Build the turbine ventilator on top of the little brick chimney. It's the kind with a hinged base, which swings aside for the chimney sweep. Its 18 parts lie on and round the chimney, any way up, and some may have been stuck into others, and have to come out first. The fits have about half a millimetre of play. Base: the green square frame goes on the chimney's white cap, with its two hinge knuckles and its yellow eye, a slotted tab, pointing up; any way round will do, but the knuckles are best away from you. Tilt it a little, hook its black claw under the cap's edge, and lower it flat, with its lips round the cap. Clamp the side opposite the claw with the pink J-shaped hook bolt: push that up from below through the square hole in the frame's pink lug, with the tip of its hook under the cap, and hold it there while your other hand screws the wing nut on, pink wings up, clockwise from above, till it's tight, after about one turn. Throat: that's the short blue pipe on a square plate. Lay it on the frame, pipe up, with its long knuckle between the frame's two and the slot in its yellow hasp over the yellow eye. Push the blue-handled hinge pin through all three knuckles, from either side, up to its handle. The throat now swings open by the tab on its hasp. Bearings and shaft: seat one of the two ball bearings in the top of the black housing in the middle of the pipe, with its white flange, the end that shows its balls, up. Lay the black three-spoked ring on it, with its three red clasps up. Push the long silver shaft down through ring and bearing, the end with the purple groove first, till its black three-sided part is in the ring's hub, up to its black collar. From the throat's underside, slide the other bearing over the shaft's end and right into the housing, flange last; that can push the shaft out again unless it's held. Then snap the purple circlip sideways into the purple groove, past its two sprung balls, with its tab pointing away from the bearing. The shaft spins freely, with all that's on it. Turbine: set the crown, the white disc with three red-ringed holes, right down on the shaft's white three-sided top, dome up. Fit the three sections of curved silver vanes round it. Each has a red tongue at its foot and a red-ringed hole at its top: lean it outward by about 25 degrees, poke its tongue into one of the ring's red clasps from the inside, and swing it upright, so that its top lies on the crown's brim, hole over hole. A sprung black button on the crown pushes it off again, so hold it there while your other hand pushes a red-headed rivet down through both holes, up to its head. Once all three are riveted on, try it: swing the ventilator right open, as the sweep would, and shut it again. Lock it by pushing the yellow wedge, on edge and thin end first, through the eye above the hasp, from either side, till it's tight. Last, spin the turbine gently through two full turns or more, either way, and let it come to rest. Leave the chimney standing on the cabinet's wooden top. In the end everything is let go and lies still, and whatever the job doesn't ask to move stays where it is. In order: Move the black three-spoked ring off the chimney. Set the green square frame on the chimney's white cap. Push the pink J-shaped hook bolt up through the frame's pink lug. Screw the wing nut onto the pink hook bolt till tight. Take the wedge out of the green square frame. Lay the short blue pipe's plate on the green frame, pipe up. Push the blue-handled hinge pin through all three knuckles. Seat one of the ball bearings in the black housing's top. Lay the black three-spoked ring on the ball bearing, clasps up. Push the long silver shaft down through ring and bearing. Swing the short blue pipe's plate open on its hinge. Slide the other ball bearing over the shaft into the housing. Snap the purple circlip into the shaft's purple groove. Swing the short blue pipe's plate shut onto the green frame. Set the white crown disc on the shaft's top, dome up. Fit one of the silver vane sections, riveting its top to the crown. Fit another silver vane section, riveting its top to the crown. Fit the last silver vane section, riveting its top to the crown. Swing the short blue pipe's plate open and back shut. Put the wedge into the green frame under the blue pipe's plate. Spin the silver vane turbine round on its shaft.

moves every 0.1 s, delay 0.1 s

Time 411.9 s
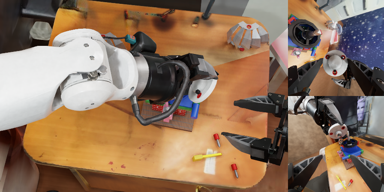C567 R541683314411531533542528586081e617592262 L528671329576562520562422509068e412609281

L493494511505499513490
L496494508504500510490
L495495509505499511490
L492498511505499515490
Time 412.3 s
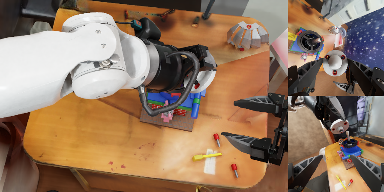C567 R541683314411531533542528586081e617592262 L526669332565572525573432505068e415605284

L496496508504500510490
L495498510504499510490
L492501511505498513490
Re502502496 L496497510505499510490
